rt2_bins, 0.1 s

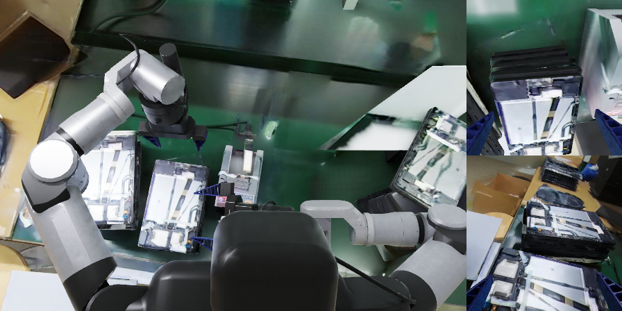R 218 113 246, 12 96 -27, 96 -5 28, 103. L 407 168 208, -15 -9 -98, -12 -99 11, 103. Camera 45 24 1242, 31 0 -95, 1 -100 0

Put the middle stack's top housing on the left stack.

0 121 140 121 129 128 128 0 129 125 121 132 128 128 0
